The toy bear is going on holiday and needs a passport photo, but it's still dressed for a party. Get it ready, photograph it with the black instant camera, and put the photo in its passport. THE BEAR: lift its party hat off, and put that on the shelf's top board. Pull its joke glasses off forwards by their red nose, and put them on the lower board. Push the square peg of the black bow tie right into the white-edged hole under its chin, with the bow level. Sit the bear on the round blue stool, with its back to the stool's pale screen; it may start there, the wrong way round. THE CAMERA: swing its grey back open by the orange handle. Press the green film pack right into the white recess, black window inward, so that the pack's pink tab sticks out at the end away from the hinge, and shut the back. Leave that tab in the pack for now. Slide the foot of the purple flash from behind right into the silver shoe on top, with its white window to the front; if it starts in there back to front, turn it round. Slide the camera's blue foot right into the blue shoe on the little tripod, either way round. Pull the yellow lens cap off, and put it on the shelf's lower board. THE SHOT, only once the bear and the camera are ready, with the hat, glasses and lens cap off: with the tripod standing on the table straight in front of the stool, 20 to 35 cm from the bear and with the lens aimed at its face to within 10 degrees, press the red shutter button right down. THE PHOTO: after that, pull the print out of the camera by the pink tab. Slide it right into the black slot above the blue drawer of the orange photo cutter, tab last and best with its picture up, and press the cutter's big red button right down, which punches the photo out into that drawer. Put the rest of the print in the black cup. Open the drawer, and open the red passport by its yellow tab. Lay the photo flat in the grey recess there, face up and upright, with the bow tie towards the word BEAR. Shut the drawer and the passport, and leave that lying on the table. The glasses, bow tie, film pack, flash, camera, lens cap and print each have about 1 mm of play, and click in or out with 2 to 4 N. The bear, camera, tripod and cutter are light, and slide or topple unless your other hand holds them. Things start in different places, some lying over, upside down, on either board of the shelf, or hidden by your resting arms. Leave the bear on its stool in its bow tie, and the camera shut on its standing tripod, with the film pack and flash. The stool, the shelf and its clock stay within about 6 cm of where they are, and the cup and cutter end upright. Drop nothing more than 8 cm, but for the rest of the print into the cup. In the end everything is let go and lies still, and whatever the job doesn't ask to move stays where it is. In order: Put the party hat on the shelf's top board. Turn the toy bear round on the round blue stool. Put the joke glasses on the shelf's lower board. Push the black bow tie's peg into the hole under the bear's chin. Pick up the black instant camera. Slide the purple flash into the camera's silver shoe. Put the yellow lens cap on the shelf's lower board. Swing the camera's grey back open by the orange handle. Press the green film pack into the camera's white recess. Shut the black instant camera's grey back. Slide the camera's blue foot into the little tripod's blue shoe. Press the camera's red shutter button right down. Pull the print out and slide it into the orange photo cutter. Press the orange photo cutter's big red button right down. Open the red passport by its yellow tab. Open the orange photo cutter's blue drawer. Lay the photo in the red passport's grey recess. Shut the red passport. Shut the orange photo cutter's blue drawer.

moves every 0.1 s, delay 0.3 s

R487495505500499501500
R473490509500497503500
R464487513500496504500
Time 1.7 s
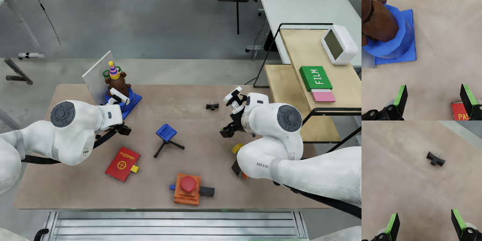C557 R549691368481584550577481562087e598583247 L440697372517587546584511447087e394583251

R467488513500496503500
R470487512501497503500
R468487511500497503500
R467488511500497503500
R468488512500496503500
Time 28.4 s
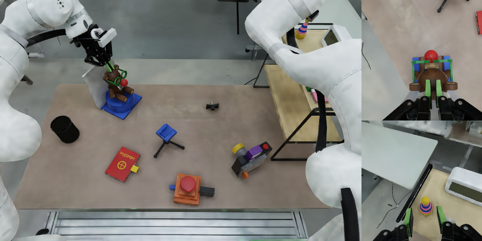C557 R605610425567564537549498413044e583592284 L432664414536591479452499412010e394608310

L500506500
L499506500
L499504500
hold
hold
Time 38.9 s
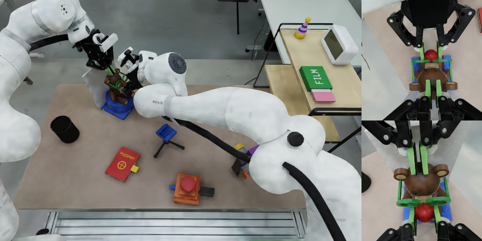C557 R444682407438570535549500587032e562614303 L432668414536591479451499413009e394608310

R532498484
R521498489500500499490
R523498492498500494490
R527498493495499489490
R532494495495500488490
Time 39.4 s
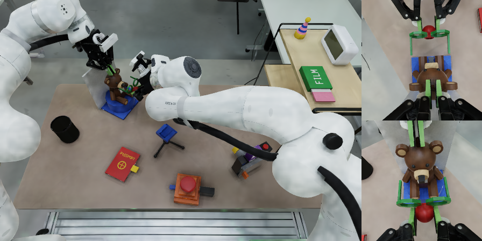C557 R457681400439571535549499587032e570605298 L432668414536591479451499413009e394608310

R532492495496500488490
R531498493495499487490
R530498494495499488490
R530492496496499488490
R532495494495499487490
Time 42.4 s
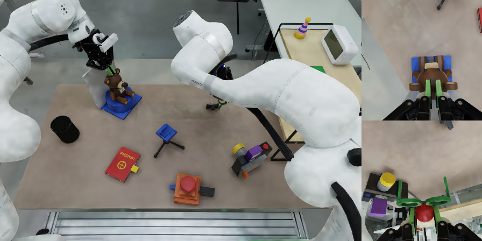C557 R552666381558580485533494594032e574599292 L432668414536591479451499413009e394608310

R528496496495499489490
R531495494494498487490
R528495494495498489490
R527496495495498489490
R531493494494498488490
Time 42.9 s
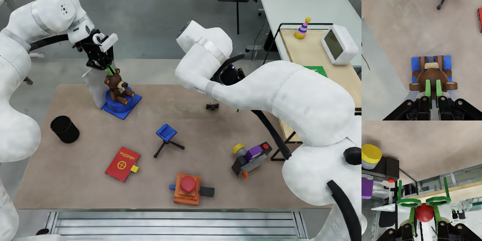C557 R568663377575563478531496595032e573600293 L432668414536591479451499413009e394608310

R530494494495499488490
R529496495495499489490
R531493493494499488490
R528495494495498489490
R529498496496498492490
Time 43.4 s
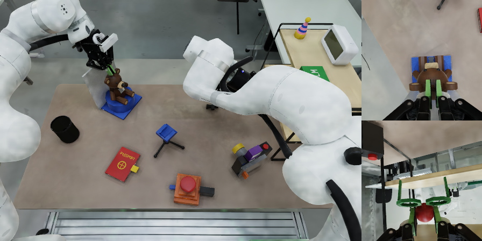C557 R583660375586544475528498596032e574599292 L432668414536591479451499413009e394608310

R532498496497499494490
R525499497498499496490
R523503500
R520503499
R521503499
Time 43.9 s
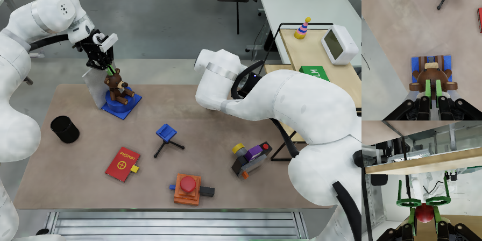C557 R599658372592528474527500596032e577597291 L432668414536591479451499413009e394608310

R519503500
R513503500
R514503499
R513503500
R509502500
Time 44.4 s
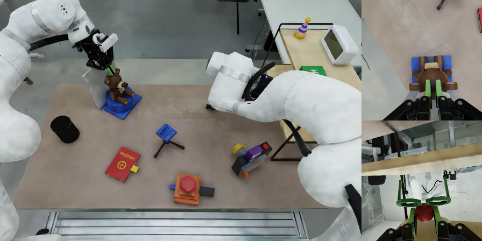C557 R607659372593528475527500596032e580595289 L432668414536591479451499413009e394608310

R504501500
R503504499
R502506499
R503509499
R503509500
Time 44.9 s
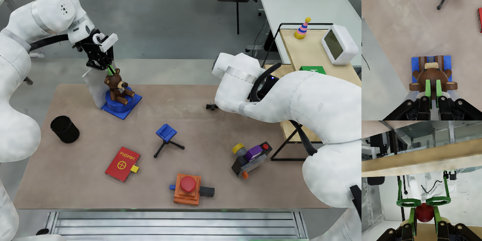C557 R611660372593528475526500596032e582594288 L432668414536591479451499413009e394608310

R502507500
R501504500
hold
hold
hold
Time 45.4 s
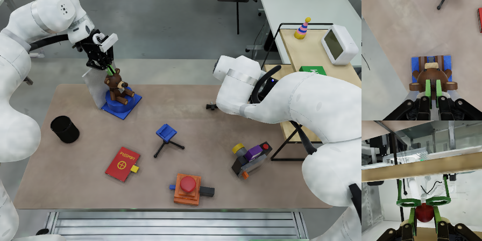C557 R613663372593528475526500597032e582594289 L432668414536591479451499413009e394608310

hold
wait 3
R508500499
R514500499
R517500500
R509500502
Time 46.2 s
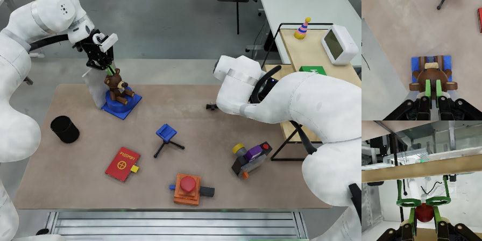C557 R613663372592528475526500596032e582594288 L432668414536591479451499413009e394608310

R506500501
R506500501
R509500501
R509499501
R508499501
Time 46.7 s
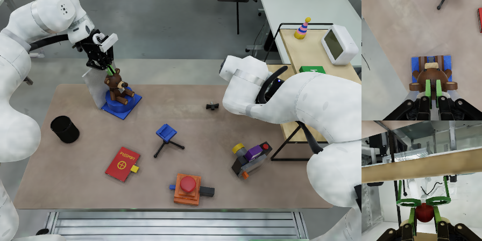C557 R619663372592529474527501596032e584593287 L432668414536591479451499413009e394608310

R507499501
R505500501
R503499500
hold
hold
